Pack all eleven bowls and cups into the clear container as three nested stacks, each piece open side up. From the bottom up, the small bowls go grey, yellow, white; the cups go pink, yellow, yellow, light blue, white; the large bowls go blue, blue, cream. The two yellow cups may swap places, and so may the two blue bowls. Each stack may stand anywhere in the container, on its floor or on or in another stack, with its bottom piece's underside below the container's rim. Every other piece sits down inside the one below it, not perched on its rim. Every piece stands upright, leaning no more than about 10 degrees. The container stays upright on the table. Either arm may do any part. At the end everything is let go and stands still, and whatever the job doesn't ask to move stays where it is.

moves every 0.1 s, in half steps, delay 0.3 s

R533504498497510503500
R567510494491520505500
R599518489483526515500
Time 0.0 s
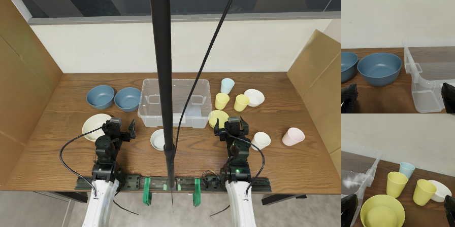C556 R564675358507506600598479495093 L443677360513509599599496487094

R603520489478524524500
R602506491479524532500
R600486496482524534500
R603482501482530534500
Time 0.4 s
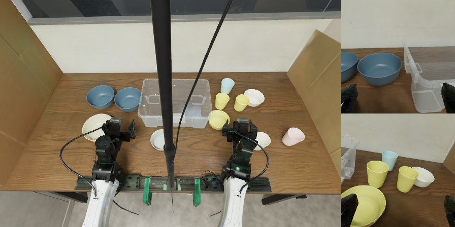C556 R580681356524515596596482478093 L443677360513509599599496487094

R609482502479536531500
R616482500478542528500
R628486496476550527500
R639492490473556526500
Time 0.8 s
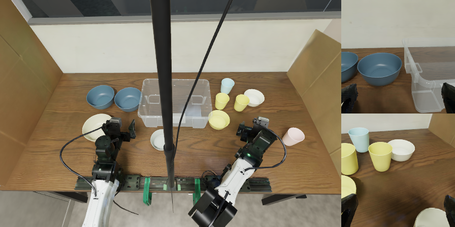C556 R598686353537538585592497461093 L443677360513509599599496487094

R650494486471560525500
R658498480470562522500
R665496479470562521500
R655498477474556518500
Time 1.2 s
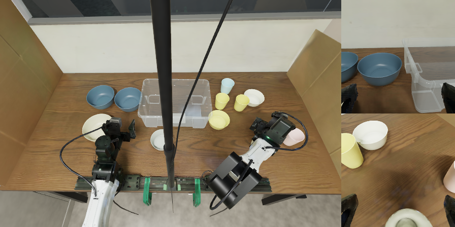C556 R613688353543558569583506444093 L443677360513509599599496487094

R642498476478548513500
R607496480485536505500
R579492484491524501500
R547488489494516498500
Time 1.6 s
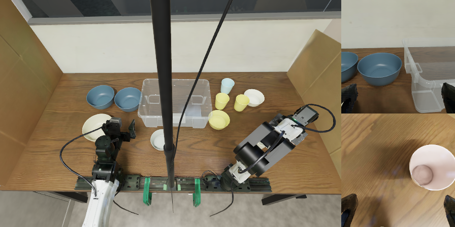C556 R637693349545580539559505420093 L443677360513509599599496487094

R533484492498510495500
R526484495500506496500
R522484498500506496500
R522484498500504496500
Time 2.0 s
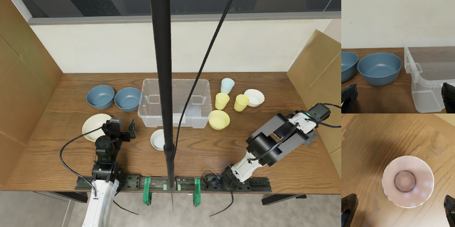C556 R646695347546584529550503414093 L443677360513509599599496487094

R520486499500504494500
R516490498
R511494498
R509494499
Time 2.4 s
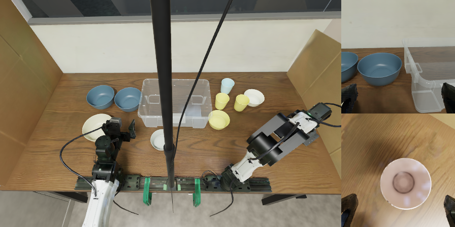C556 R648694347547584528549502413093 L443677360513509599599496487094

R506496500
hold
hold
hold
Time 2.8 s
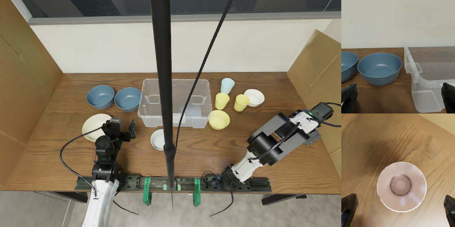C556 R649693346548583527548501412093 L443677360513509599599496487094

hold
R515506506
R532512512499500502500
R529528514
R516538508499500504500
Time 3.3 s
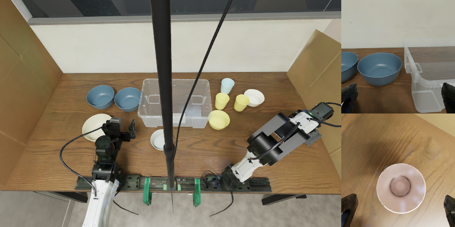C556 R650693347549583527548501412093 L443677360513509599599496487094

R501536503
R496534500
R490534498
R485542494498498506500
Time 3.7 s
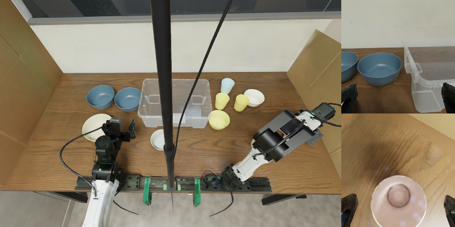C556 R654696348549583527547501412093 L443677360513509599599496487094

R480550492497498507500
R478554491494498509500
R480552492496498509500
R481548493497498507500
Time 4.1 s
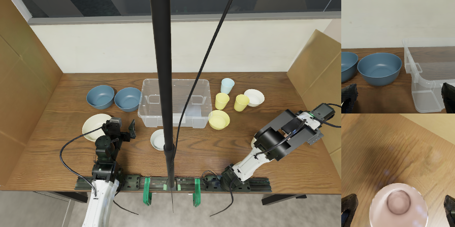C556 R657698350551581528547501412093 L443677360513509599599496487094

R480546492497498507500
R478546491497498507500
R478540491496498509500
R478536491494498509500
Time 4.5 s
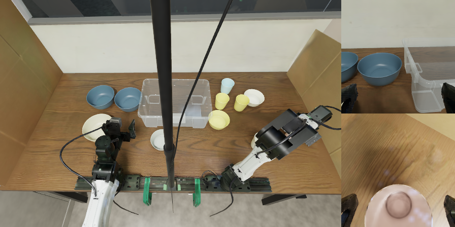C556 R657701350551581529547501412093 L443677360513509599599496487094

R478532491496498509500
R478530491496498509500
R478530491496498509500
R478528491497498507500
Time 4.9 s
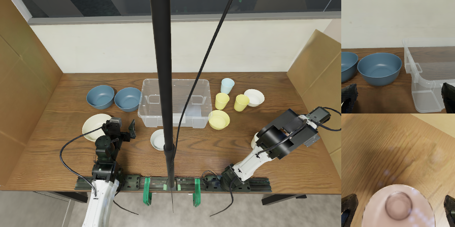C556 R657703350551581529547501412093 L443677360513509599599496487094

R481524493497498507500
R488514497
R496504500
R496504500
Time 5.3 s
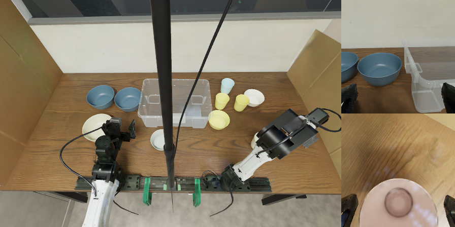C556 R656705349550582528547501412093 L443677360513509599599496487094

R496504500
R496502499
hold
hold
hold
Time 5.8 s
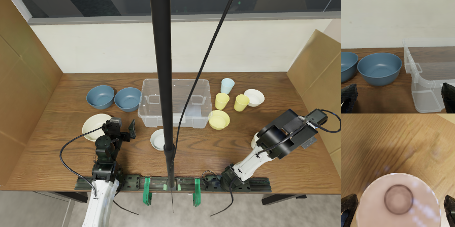C556 R655707349549583527547501412093 L443677360513509599599496487094

hold
R500498500498500499460 L510500497498502499460
R500498500500500500460 L517498494498504499460
R502498501501500498460 L521500491494502500462
R502496501501500498460 L516498491492498499480
R502498501500500500460 L513492490490496498490
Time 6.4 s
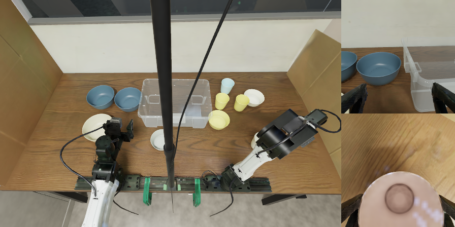C556 R654707349548583527548501412077 L444678360515510598599495486064

R502498501 L508484490491492496500
R506460507503500493490 L507488492486490497500
R510424513507500488490 L507492492482488497500
R497394518508498486490 L505492493480486496500
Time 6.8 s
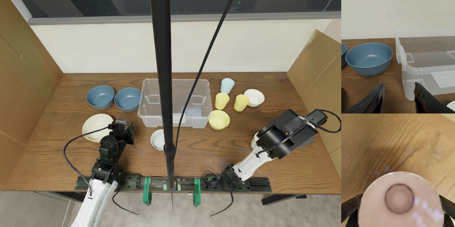C556 R654707349548583527548501412077 L448682358518518597598495482035

R491366529512496481490 L505492493478486496500
R462356547512490479490 L505490493477484493500
R428366562510482485490 L507492494477484493500
R395388575508472490490 L510490495478484491500
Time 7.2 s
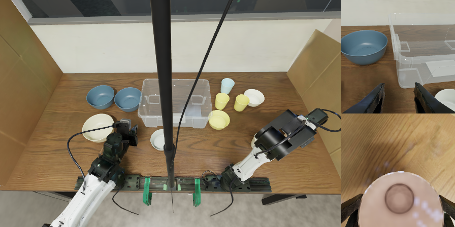C556 R651704347546585526548501412077 L453685356518532593598493483034

R383398579507468492490 L510490497476484491500
R375398582507462492490 L512490496476484491500
R372396585510458491490 L516490498476486491500
R373392588513454490490 L519492497477488489500
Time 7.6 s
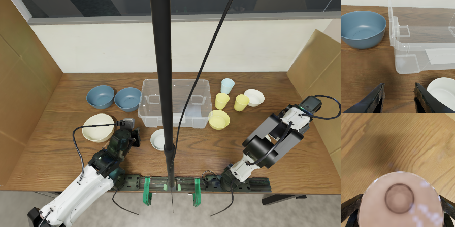C556 R636690355542585532559501420077 L455688354514548587599491489034

R367394587514450491490 L520492497477488489500
R362404588514446492490 L526494495475490488500
R358412588513442494490 L530496495473492487500
R354416589513440494490 L533498493473494487500
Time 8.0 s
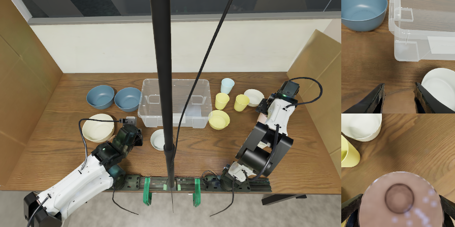C556 R613681367531586541578501438077 L457690352510562578599488496034

R349420589512440496490 L535500492473494487500
R347430590510440497490 L536500490475496488500
R345442589507442498490 L536500490475496488500
R344450587508444501490 L536500490477498487500
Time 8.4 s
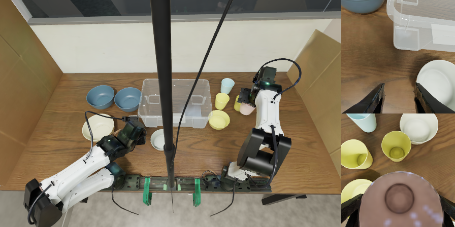C556 R589671380517585550594501466077 L459693350508574567599487503034

R340452585508446501490 L538498491479498488500
R345460579508452501490 L536500490481498488500
R350468576506458502490 L534500490483498489500
R375484561506470502490 L532500491485498490500
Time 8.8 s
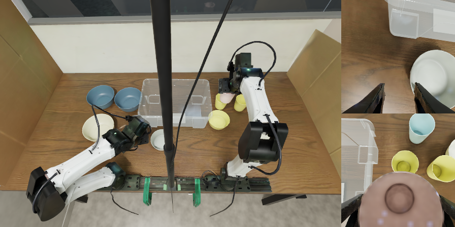C556 R564665394501585553600501497077 L463695348508583556599485508034

R399494550506478502490 L529498492487498490500
R433500534507486503490 L528496494488498491500
R458498531510492502490 L528494494490498492500
R475490520510496502490 L522492498494500493500
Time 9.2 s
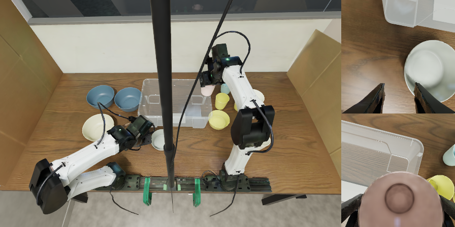C556 R543666405489585551598501519077 L466698346510588547598484510034

R480492512506496502490 L517490500
R483494506 L514486503
R483496506 L513486505
R483496506 L513486505
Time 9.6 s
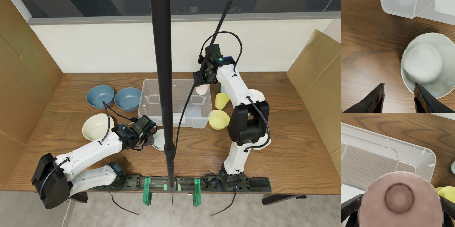C556 R538667408487584553597501523077 L468700344510590542598483513034

R483496506 L513486505
R485494505 L509490504
R490492505 L506494502
R494490504
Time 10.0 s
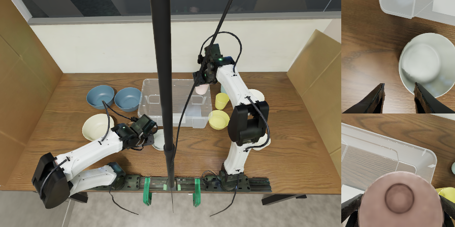C556 R537667409486584553597501523077 L469699344511590542598483512034

R497490503
R499490504
R499490504
R499492502
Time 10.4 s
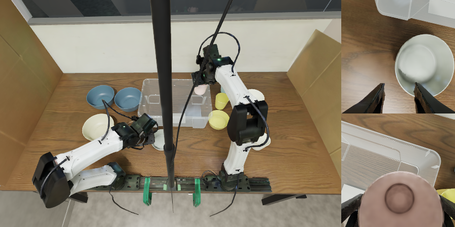C556 R536667409486584552597501524077 L470698345512590542598482512034

R499494502
hold
hold
hold
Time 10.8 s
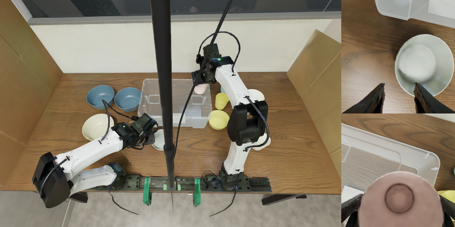C556 R535666409485583553597501525077 L470698345512590542598482512034

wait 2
R482508514 L497514503499498502500
R463514528498498499490 L493526506497498503500
R447540542 L492542510
R445562547494502498490 L490554509496498505500
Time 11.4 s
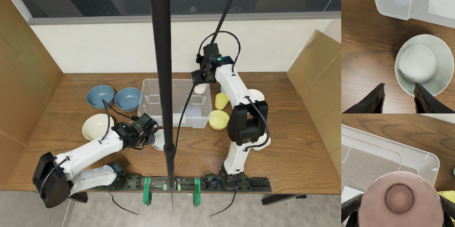C556 R535666410485583554597501525077 L470698345512590542598482512034

R456590541493504495490 L484570507494500509500
R466608536494506493490 L483574506493502508500
R485622522494508493490 L482568502495502507500
R500646504490508492490 L484560496495504507500
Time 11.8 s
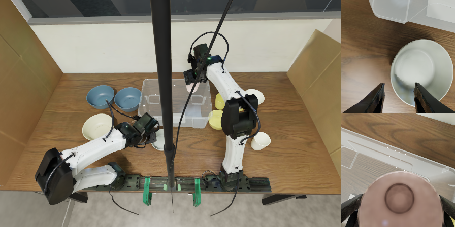C556 R525672417482583552596503529077 L472701348513589543597480513034

R514644492487508490490 L488550491496504505500
R520628486488508491490 L490544492496502505500
R517590489494508493490 L488538491
R516564491496506494490 L488536491497502503500
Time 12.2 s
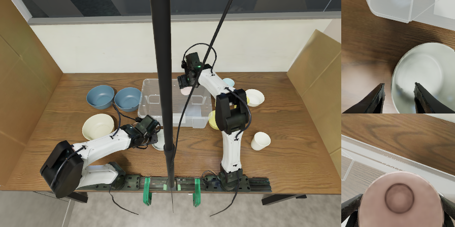C556 R519688423482582554596503528077 L472709350513589543597480513034

R514550491495506496490 L487532489
R516548487493504495490 L485532488496502505500
R517546485491504494490 L485528488496502505500
R517542483491504494490 L485526488496502505500
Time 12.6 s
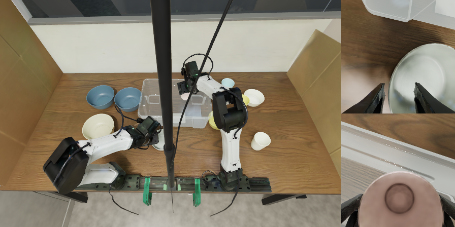C556 R519698424483582555596502527077 L473711351513589543597480512034

R517538483491504494490 L484522487496502505500
R517536485493504495490 L484522487496502505500
R517534485493504495490 L484522487496502505500
R517534483491504494490 L484522487498502506500
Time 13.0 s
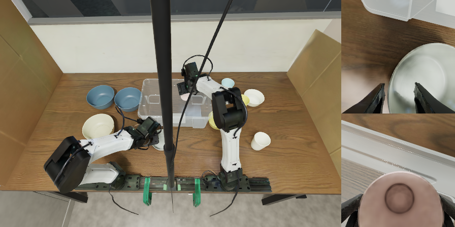C556 R519699424483582555596502527077 L473713351514589543597479512034

R516526487493504495490 L488516491
R511516494495504496490 L493508497
R509510495 L496502500
R505506498
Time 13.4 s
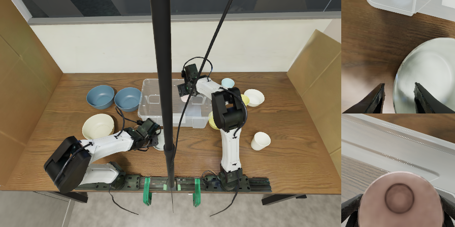C556 R519702423483582554596502526077 L472714350513590542597480512034

R503502499
hold
hold
hold
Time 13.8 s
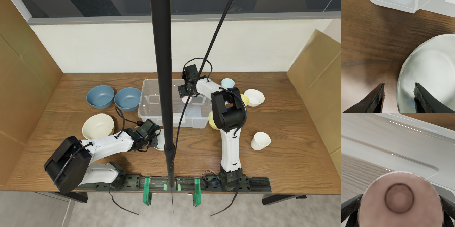C556 R520703422485584553597501525077 L472716349512590542598481511034

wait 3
R500500500502500501518 L499498502500498500466
R500498500502500501518 L499498502500498500466
R500498500502500501515 L500498500500498500490
R499494502
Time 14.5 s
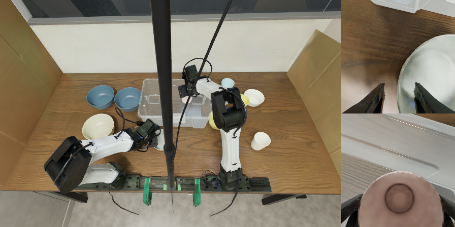C556 R521704422486584552597501525077 L471716349512590542598481511023

R496462511508500501500
R493432519512500503500
R493404523516500504500 L514464508507500494497
R492374531519500505500 L526430515513502488497
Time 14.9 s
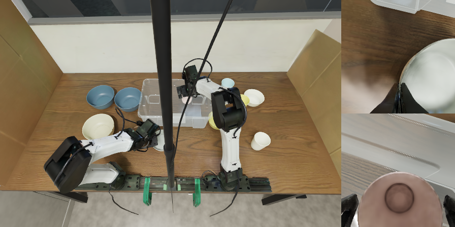C556 R521704422486584552597501525093 L471716349512590542598481511004

R498358521519500505500 L537394516517502483497
R507348509517500505500 L543372517519502479497
R519360484514494503500 L530368495512504485497
R532376467512490503500 L518368475506506491497
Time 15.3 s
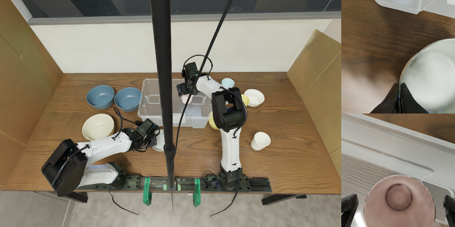C556 R521701422486585552597501525093 L470714348511590542598482512004

R549392451512480503500 L509380471501510498497
R561406438513472501500 L507390477497512501497
R571430412513458501500 L518396503497518501497
R577444397513448499500 L533394526501524498497
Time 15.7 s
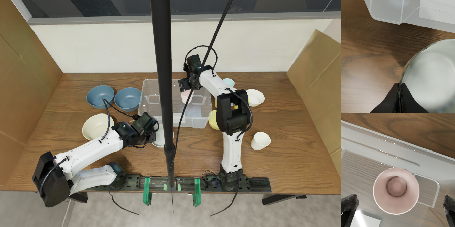C556 R524686418486585551597500526093 L472693345515589544597479509004

R578456389517436500500 L555398556501532496497
R572464387520426499500 L563412574496538499497
R565482384522418500500 L578428602496548499497
R559494383523414501500 L589440619496556499497
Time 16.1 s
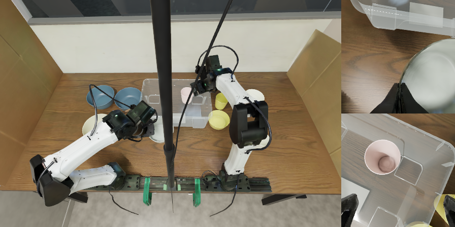C556 R536679407481584551593499537093 L472678345515589543598481505004

R551510387525412501500 L596458628497562497497
R547518390528410505500 L599474631497566497497
R539528401532414506500 L596498623495562496497
R532536414536420506500 L591512617498560495497
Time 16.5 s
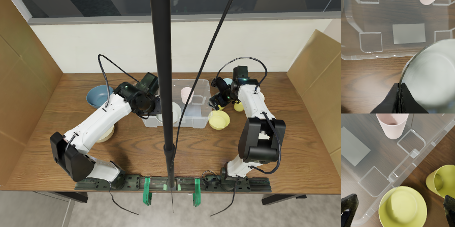C556 R553680388467583545579498561093 L481666362518591539598484491004

R518544438537430504500 L578528591498550493497
R509552454533440504500 L565538570499542491497
R499544476529454503500 L549536541499534491497
R495532491525464501500 L540530524502526490497
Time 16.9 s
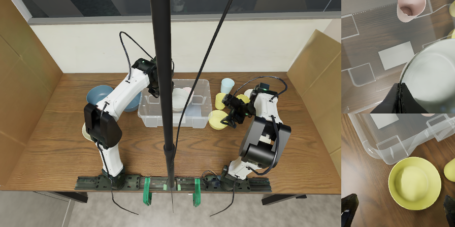C556 R565689369450580532550497586093 L496667387525592529593486465004

R493510502521476502500 L530512512502520490497
R494498504516486504500 L523506502499514491497
R494492504511494504500 L516508498497510492497
R495492502509498506500 L515508500497508492497
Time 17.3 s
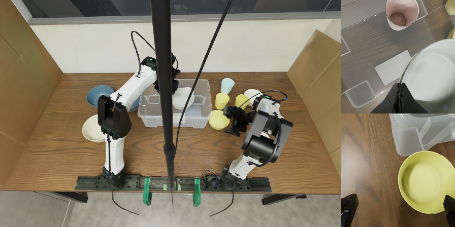C556 R565697364444578527530489595093 L501674394529592526587485453004

R495492502506498507500 L513510499496508494497
R495490502506498507500 L512510496496506494497
R495492502507500505500 L511510498495506496497
R497494503505500504500 L507510498
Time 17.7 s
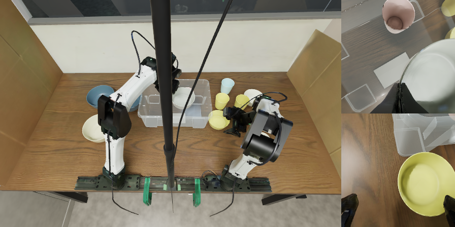C556 R565698364443577528527486595093 L502673394531591526586485451004

R497496501 L504508500
R500496500
L500494500
L500494500
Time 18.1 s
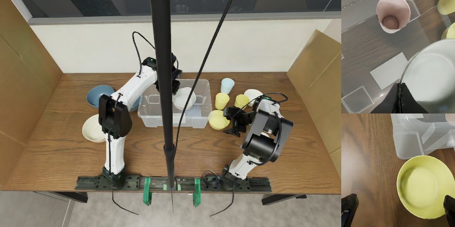C556 R565697364441575529527484595093 L503675394534591523584482449004

L500494500
L499494502
L499494502
L501494503
L501494503
L501494503
L499494502
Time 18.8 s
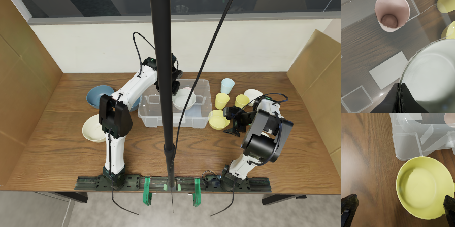C556 R565697365441575530527484595093 L503675393534591522584481448004

hold
hold
hold
hold
R493508502498498499460 L509514504
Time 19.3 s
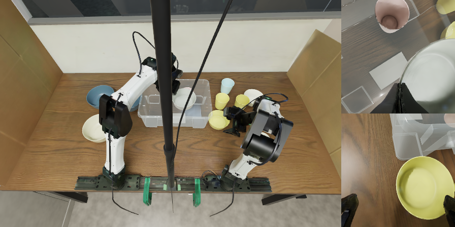C556 R565697365441575530527484595093 L504674394534591523584481448004

R485516500497496501460 L519530507499500502497
R477528499496494505463 L529554514
R468540498493494506481 L535578516494500504497
R461550500492492510491 L540602513493498508497
R458556498491492512500 L539620509491498507497
